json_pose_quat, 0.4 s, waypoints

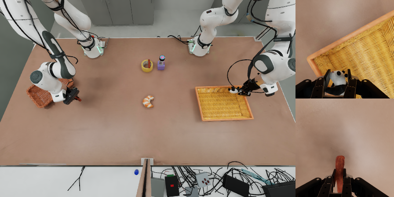R 507 -567 65, -1 1 -100, 87 -50 -1, 19. L 481 735 109, -1 0 -100, 90 -43 -1, 41. Camera 822 25 938, -33 -1 -94, 0 100 -1
{"right": {"position": [0.507, -0.567, 0.065], "rotation": [0.005, -0.865, -0.501, 0.000], "gripper": 0.019}, "left": {"position": [0.481, 0.735, 0.109], "rotation": [0.004, -0.845, -0.534, 0.003], "gripper": 0.041}}

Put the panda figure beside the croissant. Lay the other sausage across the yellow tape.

{"right": {"position": [0.472, -0.510, 0.069], "rotation": [0.001, -0.893, -0.451, -0.001], "gripper": 0.009}, "left": {"position": [0.477, 0.668, 0.110], "rotation": [0.000, -0.876, -0.483, -0.001], "gripper": 0.001}}
